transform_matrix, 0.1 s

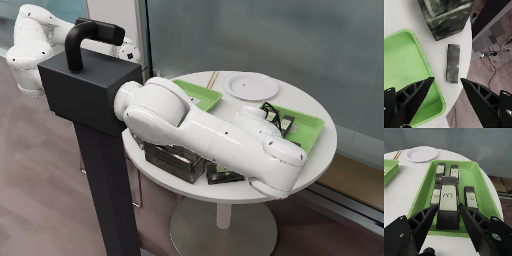R 477 -308 104, 71 3 -70, 5 -100 0, 41. L 371 181 91, -7 -19 -98, -88 47 -2, 55. Camera -537 -608 922, 69 41 -60, 50 -86 -1
right matrix: 0.699 0.051 0.714 0.477 0.039 -0.999 0.033 -0.308 0.714 0.004 -0.700 0.104; gripper: 0.041
left matrix: -0.461 -0.884 -0.074 0.371 -0.864 0.466 -0.190 0.181 0.203 -0.024 -0.979 0.091; gripper: 0.055

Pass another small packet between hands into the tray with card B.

right matrix: 0.708 -0.009 0.706 0.476 -0.006 -1.000 -0.006 -0.325 0.706 0.000 -0.708 0.101; gripper: 0.026
left matrix: -0.455 -0.886 -0.086 0.357 -0.868 0.463 -0.181 0.191 0.201 -0.007 -0.980 0.073; gripper: 0.054
